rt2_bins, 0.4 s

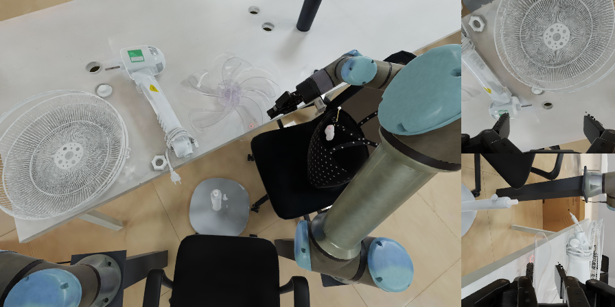R 500 -214 71, -27 82 -50, -16 48 86, 28. L 381 446 424, 50 1 -86, -1 100 0, 88. Camera 92 2 767, 35 -7 -93, -9 -100 4

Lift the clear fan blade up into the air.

0 121 150 106 128 128 128 172 128 128 128 128 128 128 0
